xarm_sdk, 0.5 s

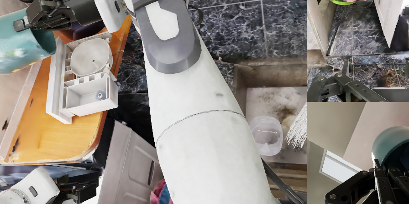R 481 280 900, -38 91 15, 39 31 -87, 5. L 241 274 589, 46 1 -89, 1 100 2, 88. Camera 165 -197 1218, 39 41 -83, 17 -91 -37
right.set_servo_cartesian([481.3, 280.4, 900.3, -80.0, -28.4, 17.9])
right.set_gripper_position(50)
left.set_servo_cartesian([240.8, 273.6, 589.3, 179.0, 27.3, 179.1])
left.set_gripper_position(844)

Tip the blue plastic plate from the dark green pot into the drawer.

right.set_servo_cartesian([493.4, 260.9, 869.5, -64.7, -26.6, 6.7])
right.set_gripper_position(2)
left.set_gripper_position(850)
